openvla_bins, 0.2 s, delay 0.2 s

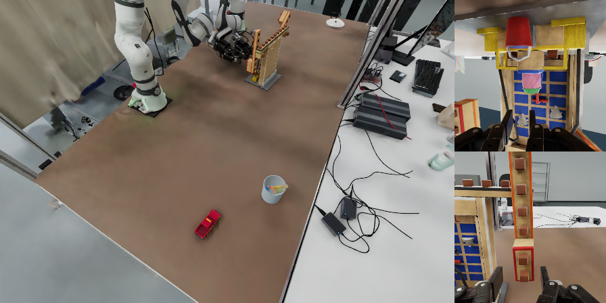R 88 -533 1193, 78 60 -16, -59 63 -50, 52. L 181 -601 1307, 58 69 -43, 81 -48 33, 24. Camera 850, -1 -58 -82

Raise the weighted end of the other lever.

138 136 126 128 128 128 153 128 129 128 128 129 129 71
